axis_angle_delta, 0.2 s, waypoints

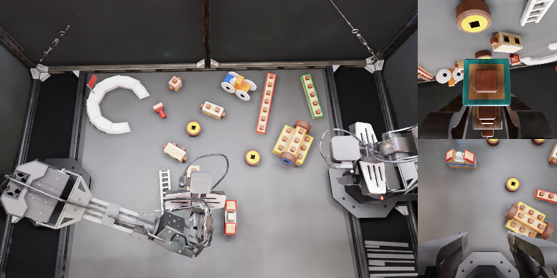R 0 -290 239, -1 44 -90, 100 1 0, 51. L 19 47 122, 84 6 -54, 2 99 15, 31. Camera -146 0 925, 31 0 -95, -3 -100 -1

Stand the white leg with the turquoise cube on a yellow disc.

right position: 0.0 0.0 0.0; rotation: 0.00 -0.29 -0.96 0.2; gripper: 5.2
left position: 0.4 -0.3 0.1; rotation: -0.78 -0.28 0.56 9.2; gripper: 0.0
